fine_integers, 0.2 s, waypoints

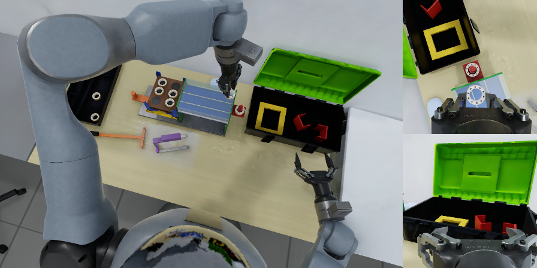R 419 -331 117, 93 27 -26, 28 -96 0, 103. L 521 9 233, -5 -16 -99, -94 34 0, 34. Camera 124 8 948, 30 8 -95, 25 -97 0
41867,-33059,11663,-23445,-3297,-17948,10320,52090,874,23270,17200,-24597,1508,3386

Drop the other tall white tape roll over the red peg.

41867,-33059,11663,-23445,-3297,-17948,10320,51406,-1613,23241,17601,-24240,1631,0
